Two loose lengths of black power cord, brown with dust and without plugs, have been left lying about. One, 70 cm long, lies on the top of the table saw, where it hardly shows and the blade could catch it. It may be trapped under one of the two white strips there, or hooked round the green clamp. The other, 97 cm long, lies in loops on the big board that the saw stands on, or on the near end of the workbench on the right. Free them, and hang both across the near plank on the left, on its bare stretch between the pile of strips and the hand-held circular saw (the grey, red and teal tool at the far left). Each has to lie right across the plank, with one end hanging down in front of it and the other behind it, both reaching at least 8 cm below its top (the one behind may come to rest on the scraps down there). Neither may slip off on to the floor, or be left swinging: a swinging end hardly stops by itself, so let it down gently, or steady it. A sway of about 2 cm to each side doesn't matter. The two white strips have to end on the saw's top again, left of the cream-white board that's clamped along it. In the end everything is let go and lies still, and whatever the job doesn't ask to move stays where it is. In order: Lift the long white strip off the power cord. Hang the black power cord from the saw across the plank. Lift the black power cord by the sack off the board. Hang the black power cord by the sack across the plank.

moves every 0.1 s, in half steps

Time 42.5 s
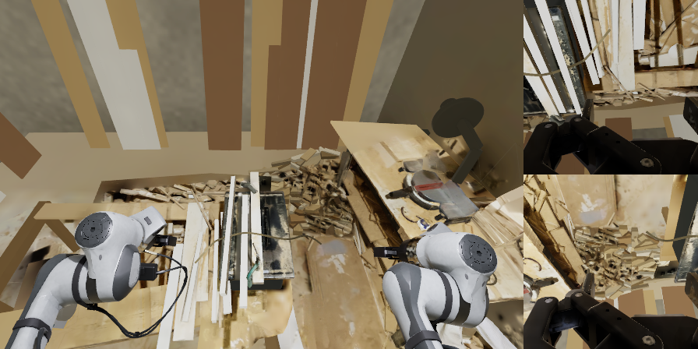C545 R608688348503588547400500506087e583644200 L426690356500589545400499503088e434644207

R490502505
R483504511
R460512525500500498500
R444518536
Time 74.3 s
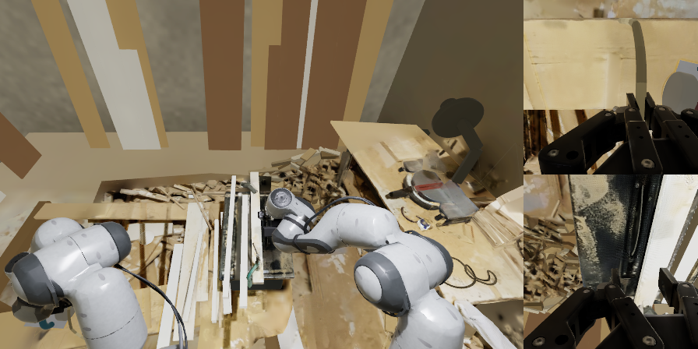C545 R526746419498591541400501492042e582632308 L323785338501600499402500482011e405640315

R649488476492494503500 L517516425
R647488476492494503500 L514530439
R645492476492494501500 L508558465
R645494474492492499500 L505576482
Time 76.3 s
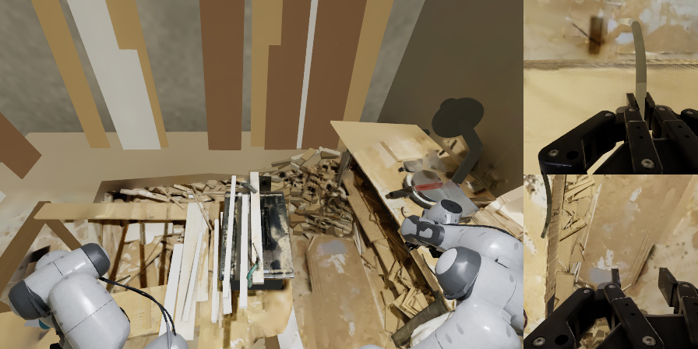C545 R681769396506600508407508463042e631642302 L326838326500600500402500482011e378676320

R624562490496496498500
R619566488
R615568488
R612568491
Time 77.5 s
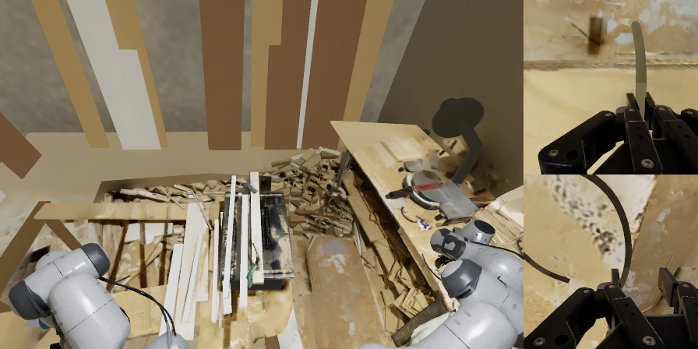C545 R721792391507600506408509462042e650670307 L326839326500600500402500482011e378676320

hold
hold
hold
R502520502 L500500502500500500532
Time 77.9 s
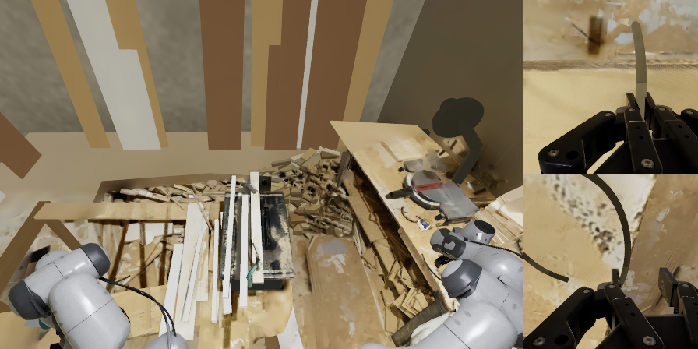C545 R721792391506600506408508462042e650672308 L326838326500600500402500482011e378676320

R504538504 L500498502500500500532
R509576507500498500493 L500498500500500500531
R511598509500498500493 L500498500500500500521
R511588509500500498493 L500498500500500500511
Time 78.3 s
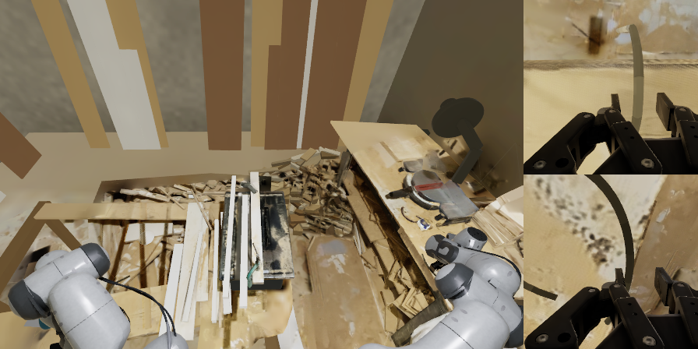C545 R722808392505600506408507461035e652682310 L326838326500600500402500482042e378675320

R511564507 L498496500
R508526505 L500484500
R504514502 L502474500
R504508500500500500466 L504448500
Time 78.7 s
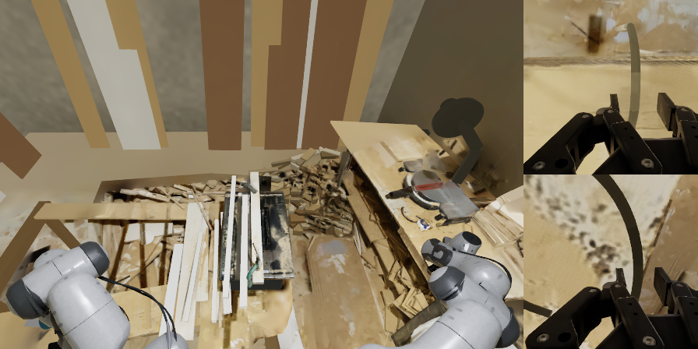C545 R723814393506600506408508462032e652690312 L326834326500600500402500482043e380671319

R502506500500500500466 L506430502
R502504500500500500470 L508412501
R500504500500500500479 L510406501
R500504500500500500488 L512412499498500498506
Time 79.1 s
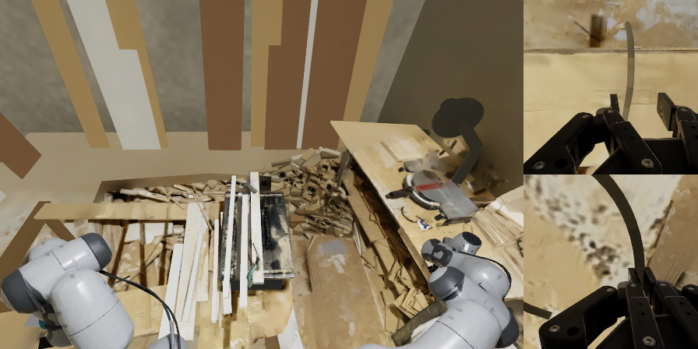C545 R723815393506600506408508462009e652690312 L327817327500600500402500482043e387658318

R500502500500500500491 L510418499498500498506
R500502500500500500491 L506444500498500498505
R500502500500500500491 L504466498
L502490496
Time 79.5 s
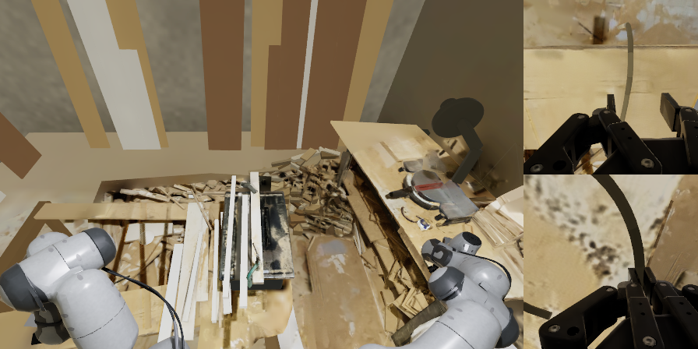C545 R723815393506600506408508462009e652690312 L328806328500600500402500482049e393649316

hold
hold
hold
R500494500 L504490506502500500500
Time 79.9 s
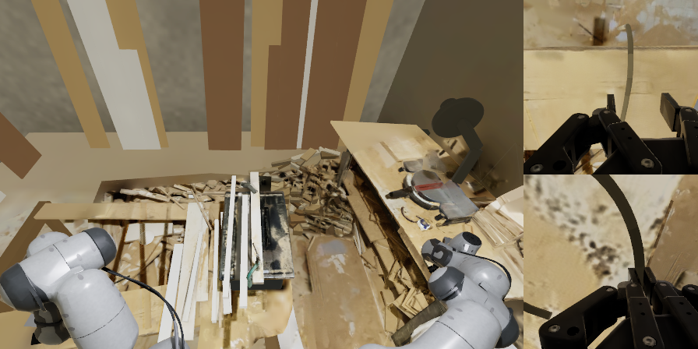C545 R723815393506600506408508462009e652689312 L328806327500600500402500482049e394648316

R500484500 L507482510502502500500
R500460500502504498491 L517462521506506500500
R498436500502506498491 L524448528508510501500
R496410496502506498491 L533422542510512501500
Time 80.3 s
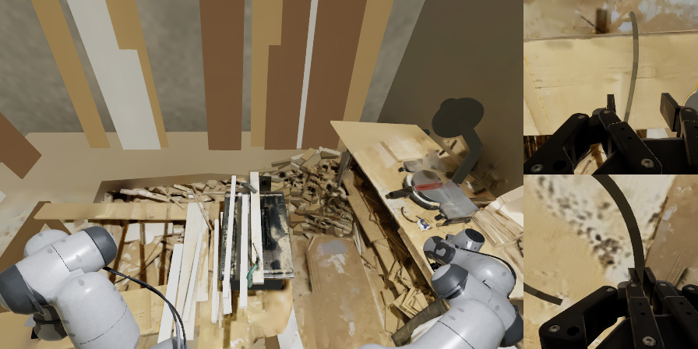C545 R723806394507599507407509464009e651683311 L331797333500600504401501487049e398642312

R494400494504508498491 L539408550512514501500
R491384493504508498491 L546394557514516499500
R491378493504508498491 L548388557516518499500
R492374495504510500491 L550384559516520499505
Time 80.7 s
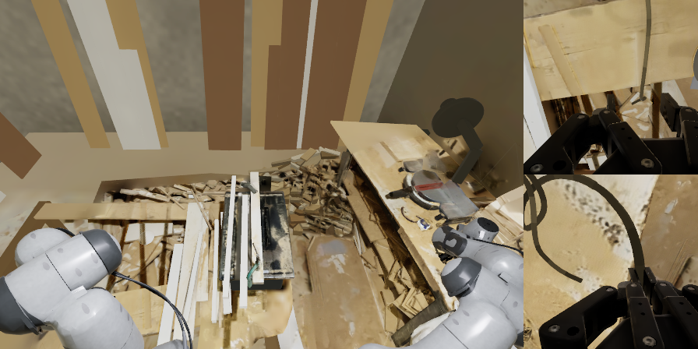C545 R723783393510599510405512470009e647665307 L340775345501599515400501500049e410628299

R492376495504510500491 L552386561516520499505
R490376495504510498491 L560394560516520497506
R490376495504510498491 L564400560518522495500
R490374495504510498491 L574408561521526491500
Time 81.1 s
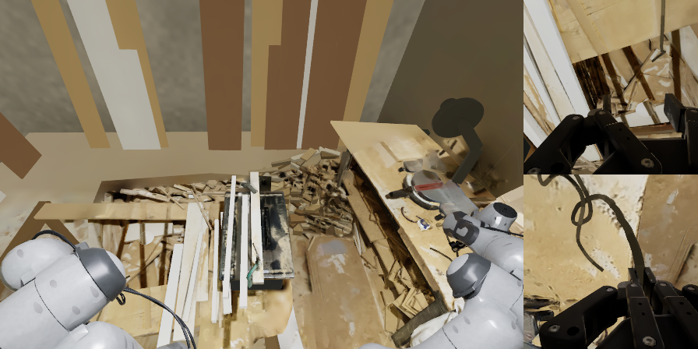C545 R722757393512598513404515477009e641650301 L353753359508596527401503517056e421620283

R491376493506510498491 L582414563523530488500
R487374493506514498491 L592424562525532484500
R481372491508516499491 L598428564527534482500
R477366491508518499491 L602430563529536480506
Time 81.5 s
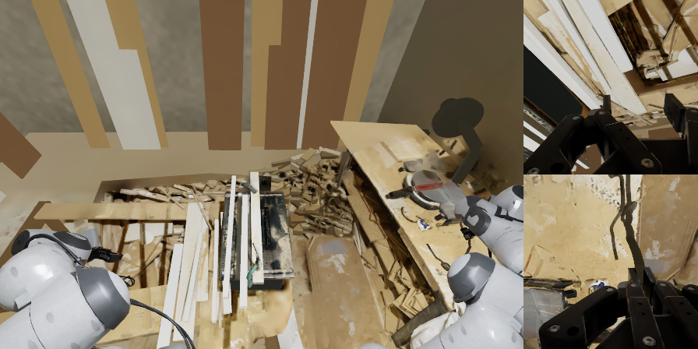C545 R720731393515597517402517488009e632639296 L373737371527588540409509542056e426617274

R475366492510520499491 L600428563529536480506
R471366490512524499491 L602430563527534480507
R469364490514526499491 L600430563527534478500
R467362488512526499491 L600430563529536480500
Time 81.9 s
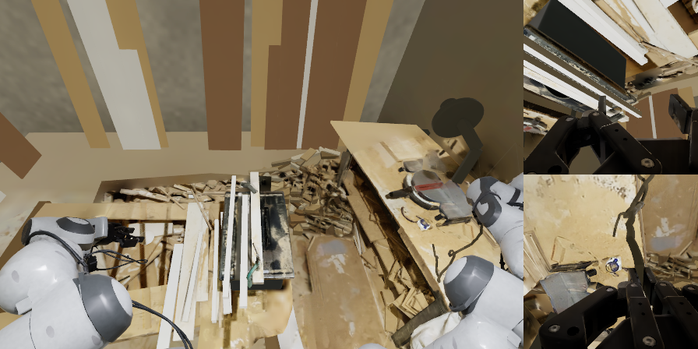C545 R715703392519595523402518507009e622629289 L396722384550573545425511566064e428617272

R467362488512526501491 L598428564529536480500
R467362490514526501491 L598430564527534480500
R471362490514526499491 L600432563525534480500
R459370491512526501491 L600432552523528484506
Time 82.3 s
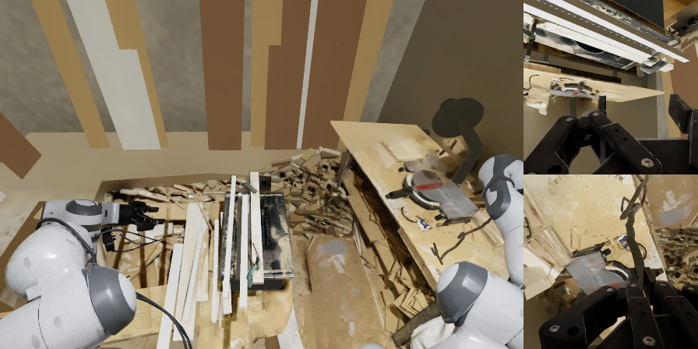C545 R709674391524593529405516527009e612623283 L417707396571556542446506584065e428617276

R452378495510526503491 L601430541519524487506
R436394498511524507491 L604424523515516489505
R422404499511524507491 L605422513509512491500
R398424505509522511491 L606424497506506498500
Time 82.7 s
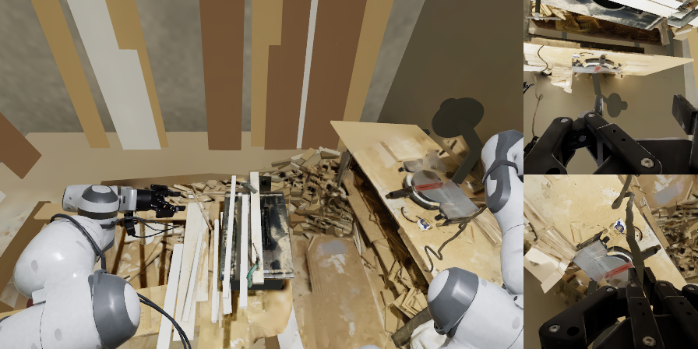C545 R695653392524591533411508544009e605620279 L440691400580547537457501590070e430617272

R386436508509522513491 L607424489
R374448510507520518491 L607424485
R370452511507520518491 L607426483
R364454511507520520491 L607426485
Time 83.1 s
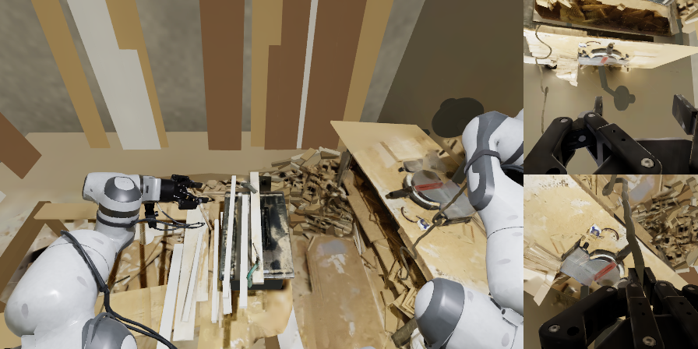C545 R669642395517592535418494557009e597618275 L462675396580547537458500591071e434617258

R366454511509520517491 L607426485
R370456511507520518491 L607424485
R368456511507520518491 L607426487
R367454513507520518491 L609424487
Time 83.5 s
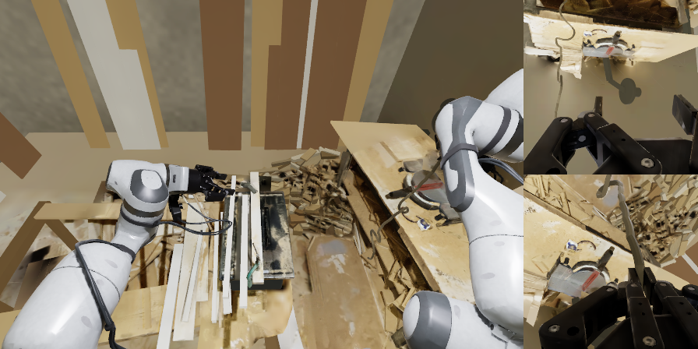C545 R641632399510592539428479567009e590617271 L485659392580548537458500591071e436619249

R368454511507520518491 L609422487
R368456511507520518491 L607422487
R371454513507520518491 L607422487
R371454513509520517491 L607424487
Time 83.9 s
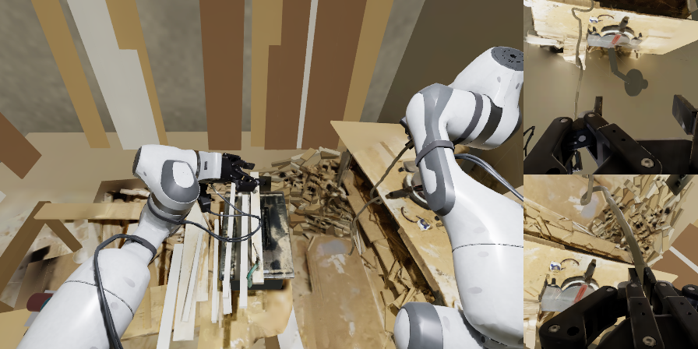C545 R613623402503590543442466574009e586617269 L508643388580547537458500591071e438619247

R368454511507520518491 L607424487
R378458510507518518491 L602430491
R388460509507518516491 L594436494
R412470510505514512491 L574448497
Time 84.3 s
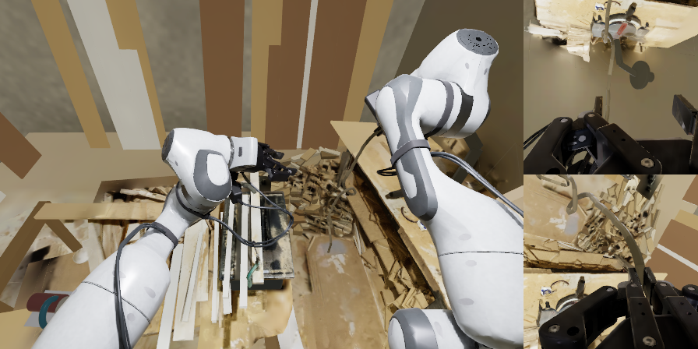C545 R588614405498588548456456578009e584617270 L529629385580547537458500591071e441619249

R428476509505512508491 L560456496
R458484505502510506491 L538474499
R474488502502506504491 L526482502
R490496499 L510494505
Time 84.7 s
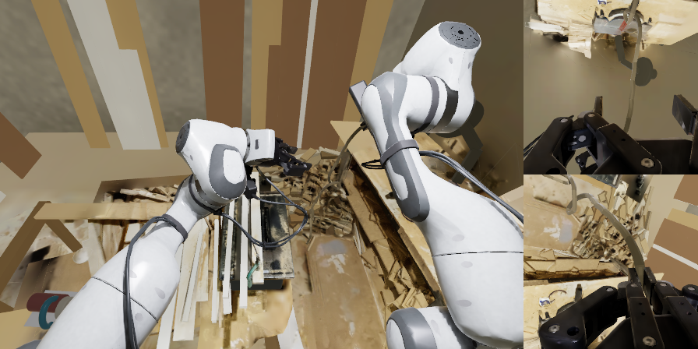C545 R580611406496586550462452579009e583617271 L536623384580548537457500590071e442618251

R496498498 L504498504
hold
hold
hold
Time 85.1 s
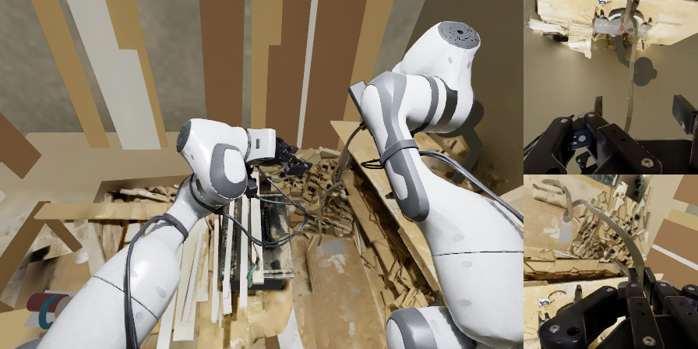C545 R580611406496586550462452579009e583618271 L536623384580548537457500590071e442618252

hold
hold
hold
hold
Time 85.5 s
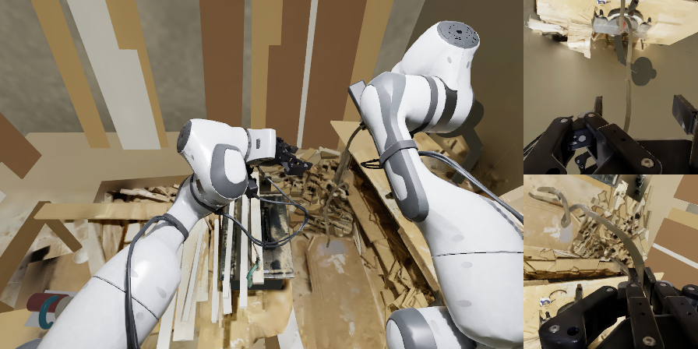C545 R580611406496586550462452579009e583617271 L536623384579548538457500590071e442618252

hold
hold
hold
hold
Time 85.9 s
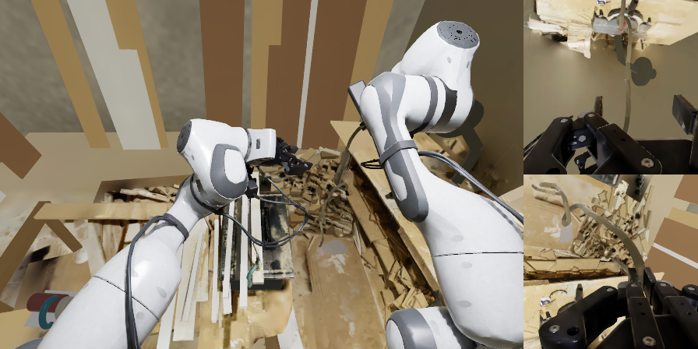C545 R580611406496586550462452579009e583617271 L536623384579548538457500590071e442618252

hold
hold
hold
hold
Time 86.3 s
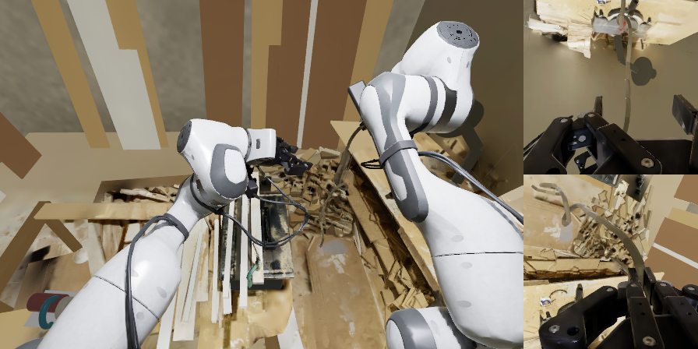C545 R580611406497586550462452579009e583617271 L536623384579547538457500590071e442618252

hold
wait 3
L513508509
L525516516
L552534533500500498492
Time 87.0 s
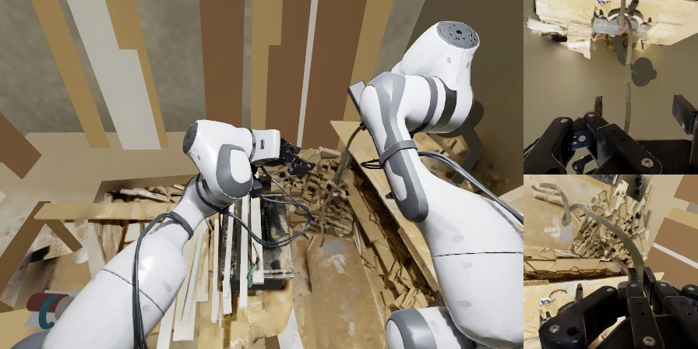C545 R580611406497586550462452579009e583617271 L540626387580548538457500590070e443618256

L567544542500500498492
L577550549500500500488
L575548549502500500494
L573546547502500500490
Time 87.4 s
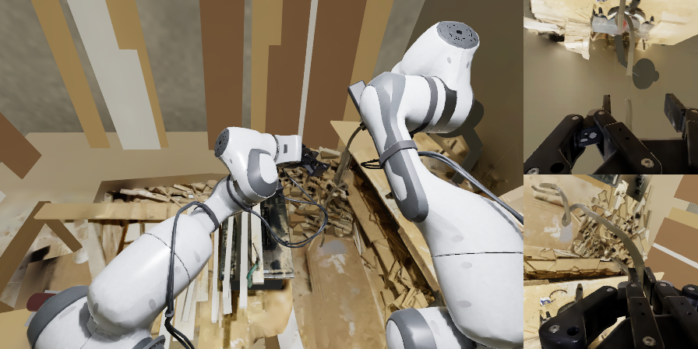C545 R580611406497586550462452579009e583617271 L555636396580547537458500591056e447617270

L575550547500500500495
L571546545500500502490
L567540544500498500494
L552530531
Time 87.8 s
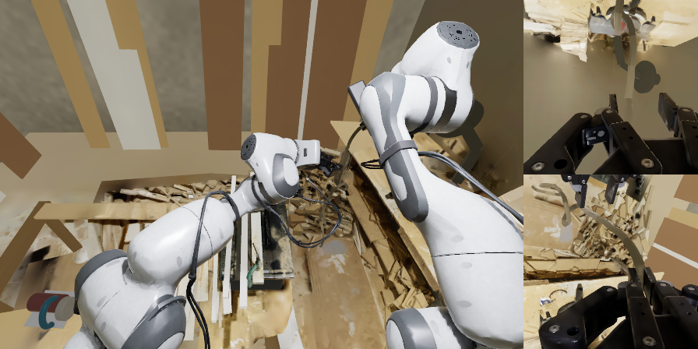C545 R580611406497586550462452579009e583617271 L569646405580547538457501590045e451620285

L539522519
L521510511
L514504505
L508502501500500502460
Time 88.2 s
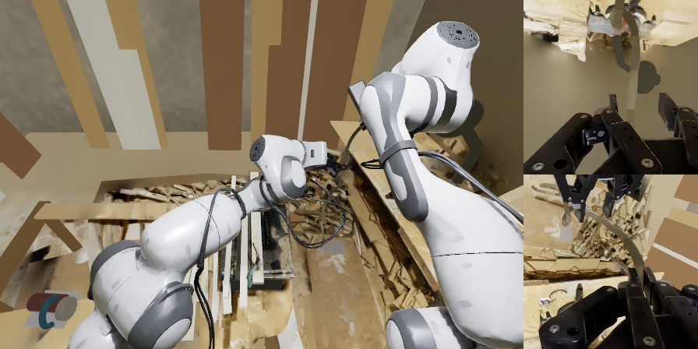C545 R580611406497586550462452579009e583617271 L573648407580547538457501590044e453622291

L504502500500500502460
L502502500500500502460
L504504500500500500469
L502502500500500500479
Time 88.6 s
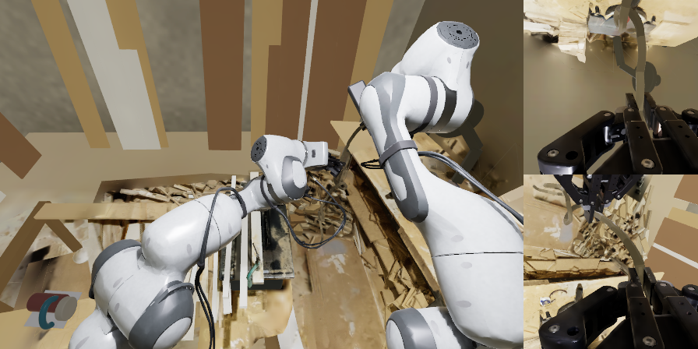C545 R580611406497586550462452579009e583617271 L574649407580547538457501590011e453622291

L502500500500500500489
L502500500500500500490
L502500500500500500490
R500500500500500500536 L500502500500500500490
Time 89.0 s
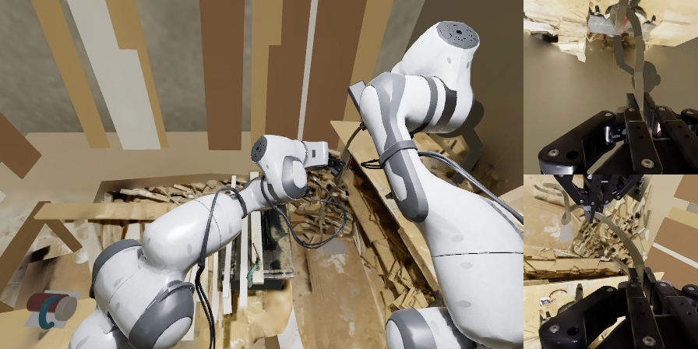C545 R580611406497586550462452579010e583617271 L574649407580547538457501590011e453622291

R500498500500500500536
R500498500500500500535
R500498498498500500526
R500494496498500500517
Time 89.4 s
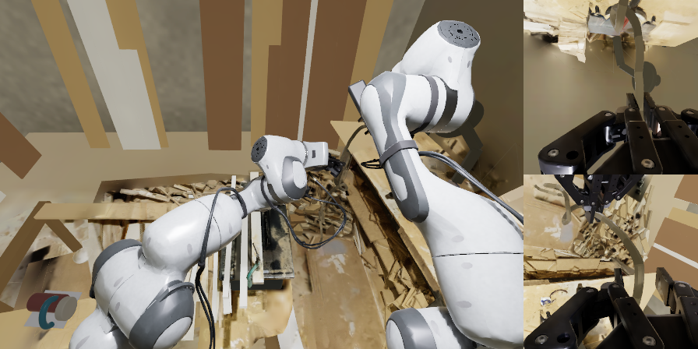C545 R580611405496587550462453580041e583617271 L574649407580547538457501590011e453622291

R500486494500500500508
R501472484 L494492502
R502464476 L488484505
R514464463498496494500 L473468512
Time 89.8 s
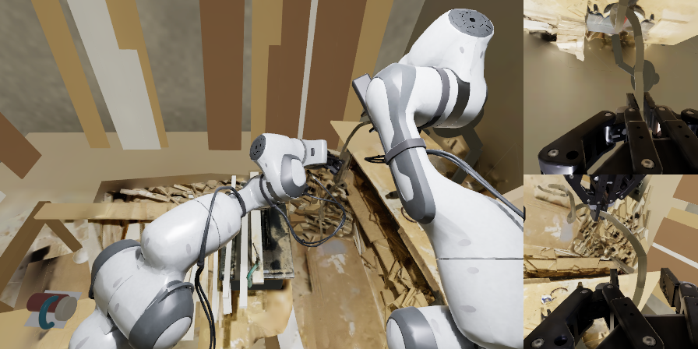C545 R580605401497587550461453579045e583617271 L572647409580546538457500590011e452622291

R521474457495494488500 L461456517
R537502451495490482500 L444438526
R544520445492486476500 L434428528
R554546444492482472500 L414426530496492504490
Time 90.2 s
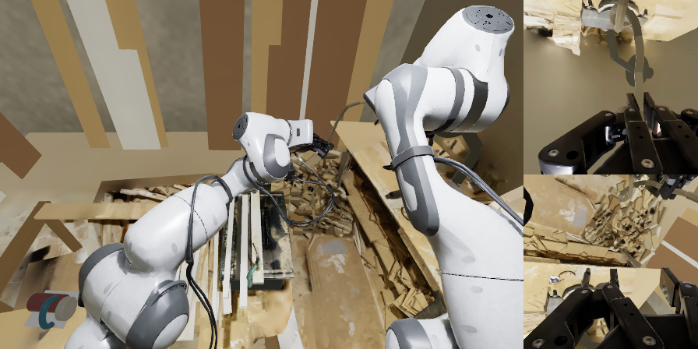C545 R588606391505589546448463577045e580617264 L560633414580546539456500590010e450621289

R557556446492480470500 L404430526494486506490
R562564444492480468500 L393446517491476511490
R560564444492480468500 L387460512489470511490
R559560446492480470500 L372478506487460513490
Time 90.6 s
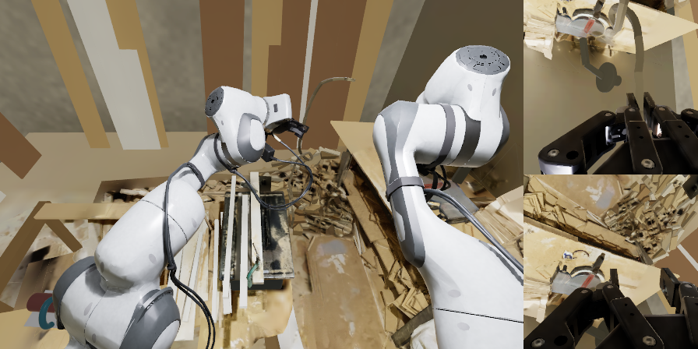C545 R600618379519589541431482570045e574619249 L537622419568553550439503580010e446619282

R561560448492480470500 L368486499485454515490
R549550455494484474500 L361494493483452517490
R538540463495486478500 L363496491483452517490
R522526476497490486500 L361506483483456515490
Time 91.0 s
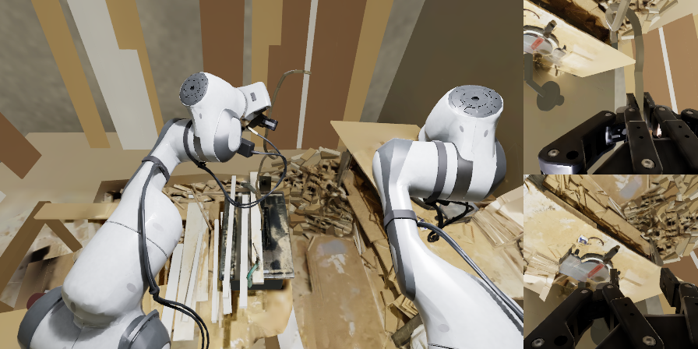C545 R610627370529587540422498562045e569622238 L509619418543566562416503555010e444617270

R517516487497494492500 L362510475483458513490
R508506495 L359518459481466511490
L358526451481472511490
L358536439480478507490
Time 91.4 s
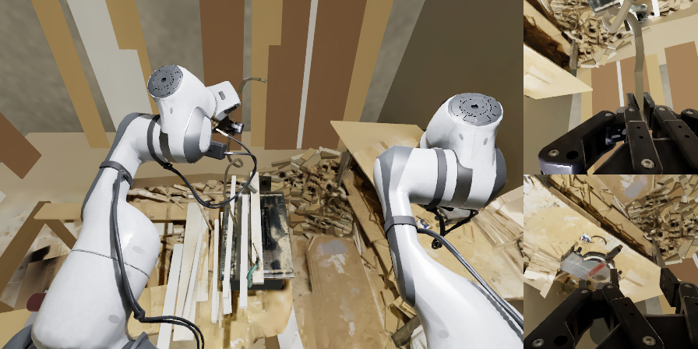C545 R611629369530587539421500561045e569623237 L479623410523576560406502533010e444617260

L359542433480480507490
L359544425480484505490
L361544425480484505490
L359544427480484505490
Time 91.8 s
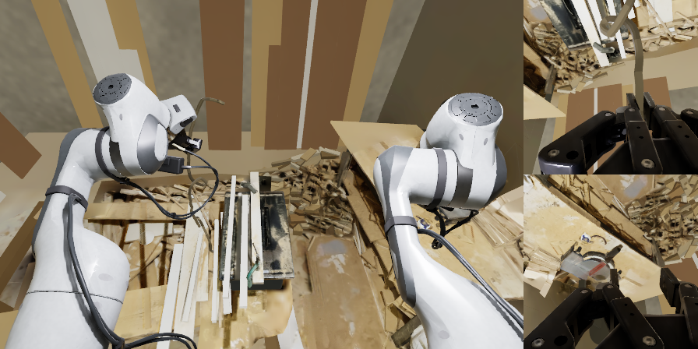C545 R611629369530587540420500561045e569623237 L450631395513585551402503521010e443619249

L361544427480484505490
L361544427480486505490
L363546425480486505490
L370550420480486505490
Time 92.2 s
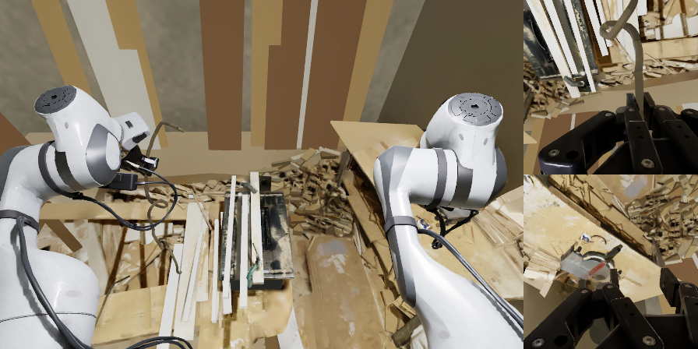C545 R611629369530587540420500561045e569623237 L421641380506592540400502510010e443621243

L378554418482486505490
L388560411484486503490
L396566409484486501490
L405572404484488501490
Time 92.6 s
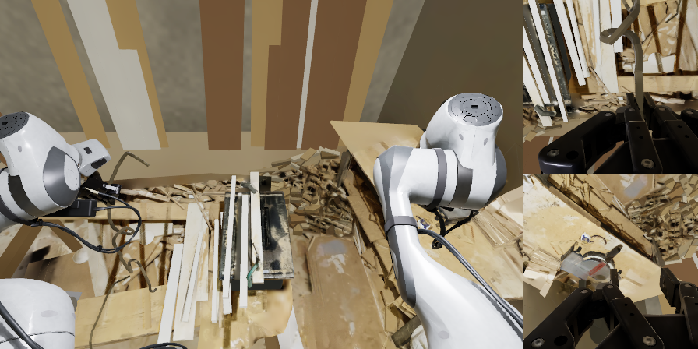C545 R611629369530587540420500561045e569623237 L398653362501596529400502500010e444623237

L409574402486490501490
L413576400488490501490
L411578398488490501490
L413578400486488501490
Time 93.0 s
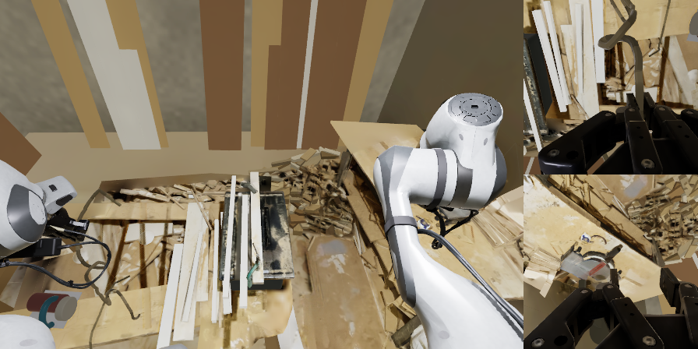C545 R611629369530587540420500561045e569623237 L379669341500598520400502492010e446626231

L413576402486488501490
L418570409488490501490
L424566415490492501490
L439552432490494501490
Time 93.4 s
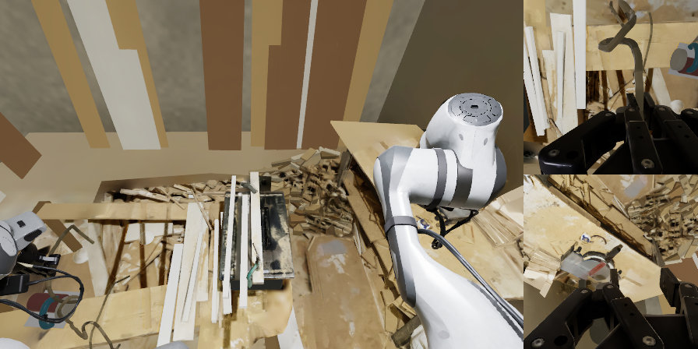C545 R611629369530587540420500561045e569623237 L363683323500599512401502485010e447627230

L450542445492494503490
L468526466494496502490
L478520475
L491508489
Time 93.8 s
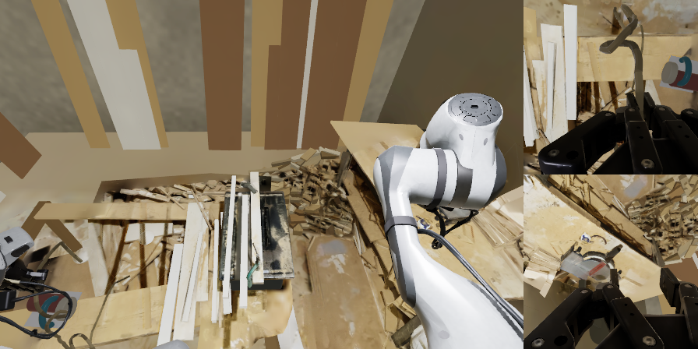C545 R611629369530587540420500561045e569623237 L357688317499600510401501483010e447626230

L496502494
hold
hold
hold
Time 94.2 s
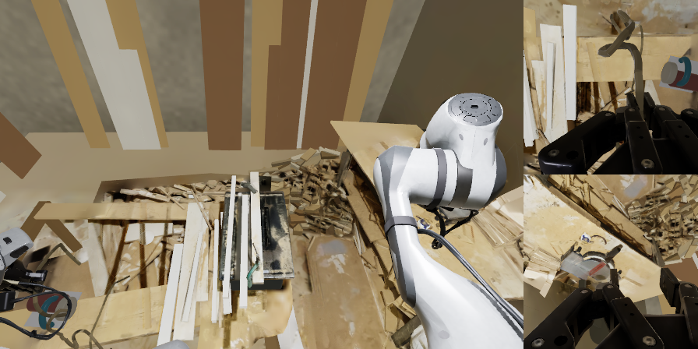C545 R611629369530587540420500561045e569623237 L357688316499600510401501483010e447626230

hold
hold
hold
hold
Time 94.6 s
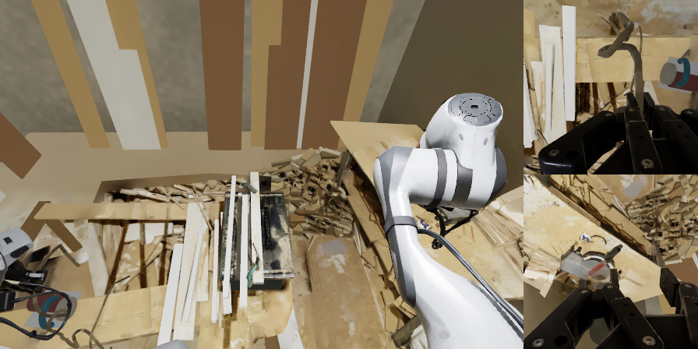C545 R611629369530587540420500561045e569623237 L357688316498600509402500483010e448626230

hold
hold
hold
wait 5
L500508500498498500490
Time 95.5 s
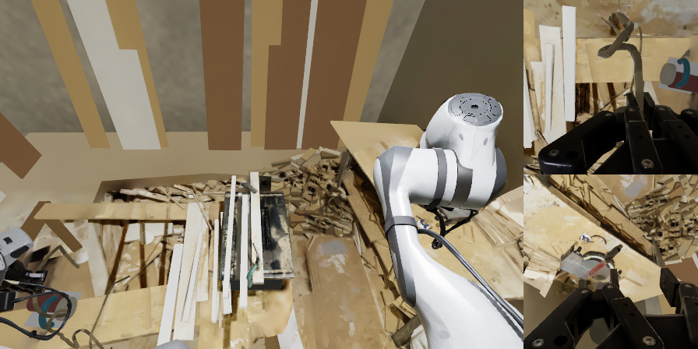C545 R611629369530587540420500561045e569623237 L357688316498600509402500482010e448626230

L498516500
L498534502
L496548504
L498572504
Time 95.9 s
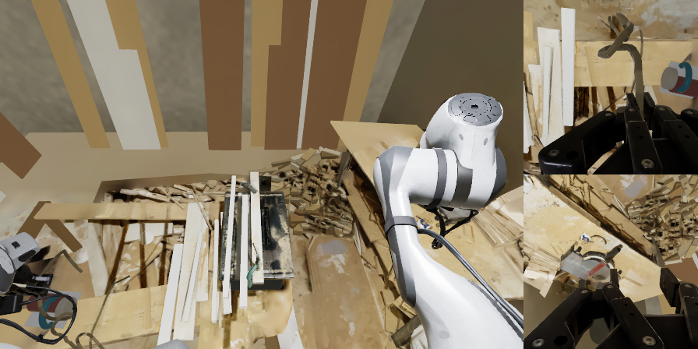C545 R611629369530587540420500561045e569623237 L357696316499600507402500482010e447626231

L496586506500500500490
L497602508498500500490
L497612508
L497616508498500500490
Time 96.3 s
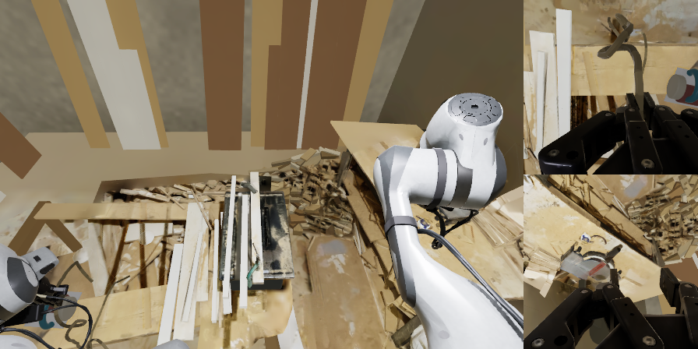C545 R611629369530587540420500561045e569623237 L357717317499600505402500482010e444624235

L496616506
L495614508498500500490
L497616510
L497618510498500500490
